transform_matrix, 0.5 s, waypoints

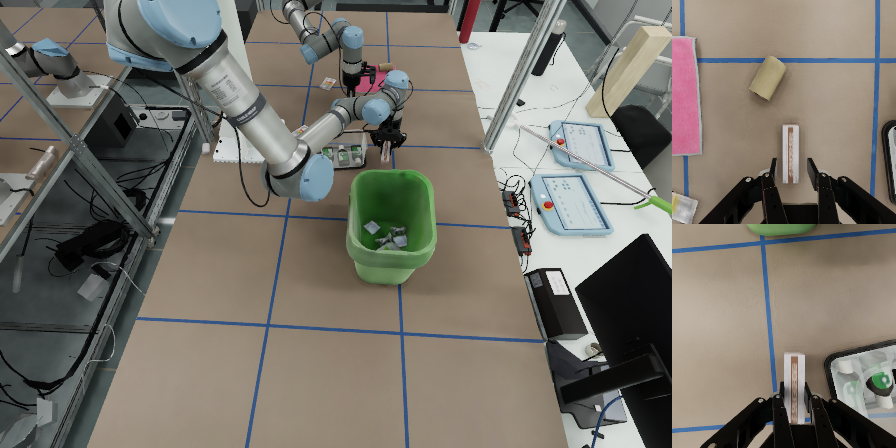R 561 -113 66, 0 0 -100, -100 10 0, 31. L 416 169 62, 0 0 -100, 0 -100 0, 49. Camera 425 -1125 1021, -4 57 -82, 100 5 -1
right matrix: -0.097 -0.995 -0.001 0.561 -0.995 0.097 0.003 -0.113 -0.003 0.001 -1.000 0.066; gripper: 0.031
left matrix: 1.000 -0.002 0.004 0.416 -0.002 -1.000 0.000 0.169 0.004 0.000 -1.000 0.062; gripper: 0.049

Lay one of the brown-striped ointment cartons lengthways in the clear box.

right matrix: -0.097 -0.995 0.000 0.561 -0.995 0.097 0.003 -0.113 -0.003 0.001 -1.000 0.132; gripper: 0.030
left matrix: 1.000 -0.002 0.003 0.416 -0.002 -1.000 0.000 0.169 0.003 0.000 -1.000 0.062
